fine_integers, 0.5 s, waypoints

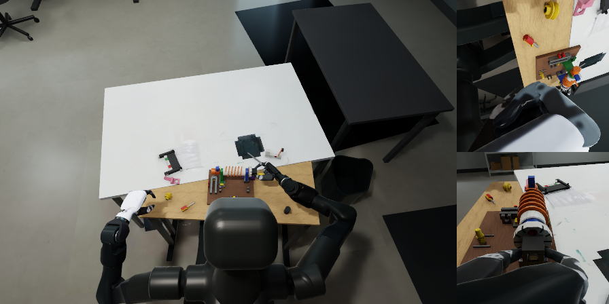R 518 -112 96, 4 93 -36, 100 -4 -1, 25, tips -22 105 164, -24 151 180, -27 98 112, -47 103 114, -64 103 107. L 328 337 195, 16 -72 -68, 96 -5 28, 26, tips 47 110 158, 49 160 162, 42 111 103, 62 113 95, 77 117 89. Camera -90 27 1272, 52 -1 -85, -1 -100 0
51832,-11199,9556,-15201,-14429,-10242,2469,-2223,10526,16407,-2377,15068,18044,-2707,9783,11223,-4652,10281,11359,-6352,10290,10712,32839,33687,19519,18118,15169,-4800,2599,4741,10980,15789,4937,16008,16226,4200,11111,10256,6170,11312,9516,7744,11732,8897

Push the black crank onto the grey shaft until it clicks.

51814,-11119,9608,-15172,-14424,-10253,4549,-2240,10211,16517,-2452,16057,18123,-2704,9786,11209,-4652,10281,11358,-6352,10290,10712,32835,33673,19515,18123,15174,-4802,3023,4740,11024,15779,4937,16006,16226,4200,11111,10256,6170,11312,9515,7742,11733,8893
